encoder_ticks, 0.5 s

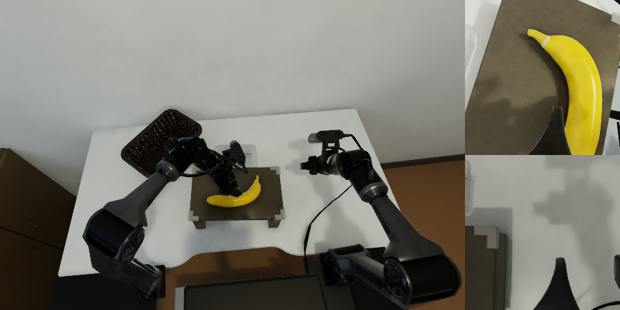R joints 7 65 -47 -1 49 8, 276 -262 201, 47 0 -88, 0 -100 0, 43. L joints -38 95 -75 -32 65 50, 231 6 195, -13 -49 -87, -94 -21 26, 60. Camera -108 25 924, 52 -2 -85, -7 -100 -2
2123,2790,1512,2033,2606,2137,43,1619,3130,1198,1686,2786,2616,60

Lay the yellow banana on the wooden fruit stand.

2123,2790,1512,2033,2606,2137,44,1621,3115,1195,1686,2796,2616,62
